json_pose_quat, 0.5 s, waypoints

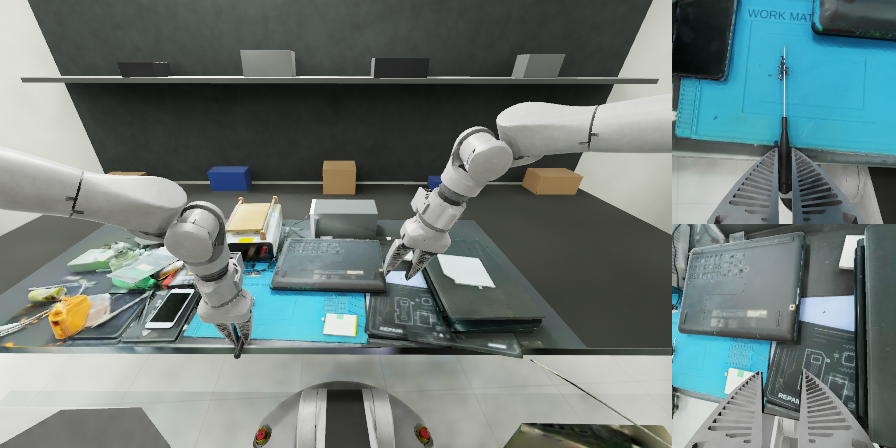R 288 -134 137, 18 28 -94, 5 -96 -27, 49. L 187 248 19, 14 0 -99, 4 -100 0, 14. Base. Camera -238 26 580, 87 -1 -50, -1 -100 0
{"right": {"position": [0.288, -0.134, 0.137], "rotation": [0.140, -0.986, -0.011, -0.094], "gripper": 0.049}, "left": {"position": [0.187, 0.248, 0.019], "rotation": [0.000, 0.997, 0.019, 0.069], "gripper": 0.014}, "base": [0.000, 0.000, 0.000]}

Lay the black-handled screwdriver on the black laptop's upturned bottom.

{"right": {"rotation": [0.139, -0.986, -0.011, -0.094], "gripper": 0.050}, "left": {"position": [0.191, 0.246, 0.050], "rotation": [0.003, 0.997, -0.026, 0.068], "gripper": 0.009}}
